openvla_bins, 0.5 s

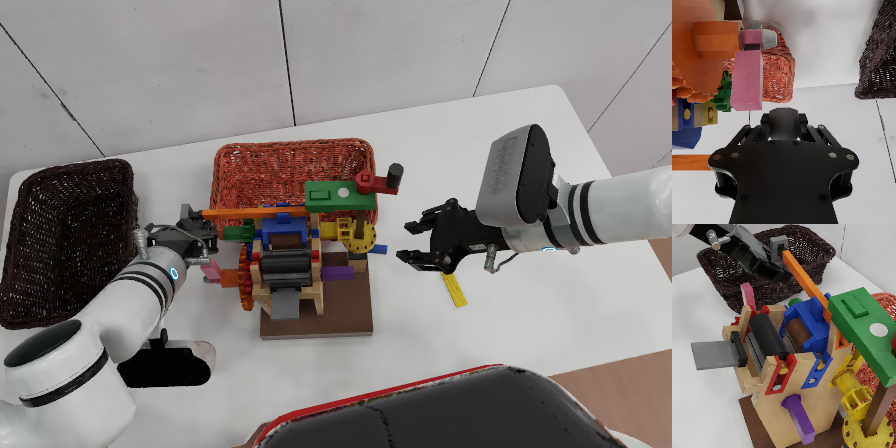R 98 22 575, -64 15 76, 31 -85 43, 35. L -197 7 634, -2 -32 95, -100 2 -2, 29. Camera 792, 0 -45 -89

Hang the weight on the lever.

128 128 128 128 128 128 155 135 127 128 128 128 128 0
